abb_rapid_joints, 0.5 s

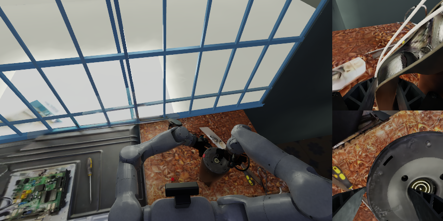R joints -83 59 85 -129 25 -41 51, 252 -274 215, 0 -1 -100, 40 92 -1, 56. L joints 17 -83 2 -67 -57 13 -40, 386 -257 86, -17 -85 -50, -98 19 0, 22. Camera -99 68 1090, 63 -4 -77, -6 -100 1
T_ROB_R: MoveAbsJ [-82.7,58.9,84.7,-129.5,24.5,-41.2,50.8], vmax, fine, tool0;
T_ROB_R: g_MoveTo 55.8;
T_ROB_L: MoveAbsJ [17.3,-83.0,1.8,-67.3,-56.7,12.9,-40.2], vmax, fine, tool0;
T_ROB_L: g_MoveTo 22.5;

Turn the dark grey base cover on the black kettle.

T_ROB_R: MoveAbsJ [-83.4,52.7,87.0,-128.1,19.1,-45.6,52.6], vmax, fine, tool0;
T_ROB_R: g_MoveTo 15.2;
T_ROB_L: g_MoveTo 0.0;
